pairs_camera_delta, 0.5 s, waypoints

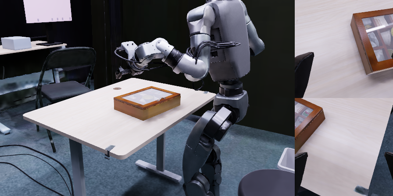R 292 -238 1393, -80 49 35, 23 -29 93, 82. L -73 -90 1022, -39 32 86, 85 -24 47, 82. Camera 470, 0 -94 -33

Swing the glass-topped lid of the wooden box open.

R: position x=-44 y=+37 z=-36 rotation rx=+1.9 ry=-9.7 rz=-8.5 grip=-48 | L: position x=+18 y=+28 z=+19 rotation rx=-5.6 ry=+2.6 rz=+21.8 grip=-55
